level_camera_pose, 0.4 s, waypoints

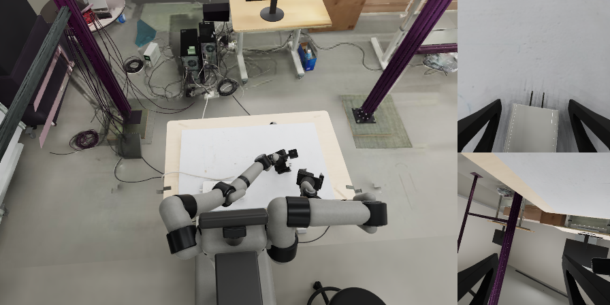R 387 1145 556, 48 46 74, -88 21 43, 67. L 305 1279 672, 67 73 13, 13 6 -99, 73. Camera 1300, -1 86 50, 100 1 0
R597786389548546574412521543067 L576820418567573513513506401073

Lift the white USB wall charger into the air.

R597786389548546574412521543068 L576820418567573513512506401032
